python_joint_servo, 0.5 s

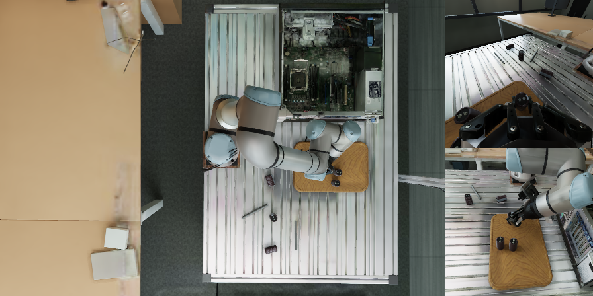R joints 80 -74 125 -119 -126 303, 373 -91 57, -37 -53 -76, -81 59 -1, 32. Camera 52 -37 2010, -2 2 -100, 100 1 -2
arm.servo_j([1.393, -1.300, 2.173, -2.078, -2.200, 5.287])
arm.gripper.move(0.032)

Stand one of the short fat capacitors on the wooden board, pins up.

arm.servo_j([1.397, -1.284, 2.196, -2.132, -2.210, 5.273])
arm.gripper.move(0.000)
